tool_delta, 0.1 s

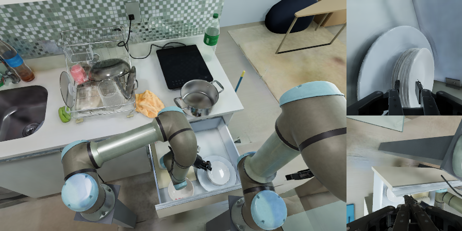R 550 906 258, -53 85 3, -81 -50 -32, 0. L 255 1272 414, 68 71 -18, 68 -71 -19, 30. Camera 949, 2 84 55, 100 -2 0

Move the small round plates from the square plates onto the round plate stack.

R500500500500500500501 L496507460503501499499
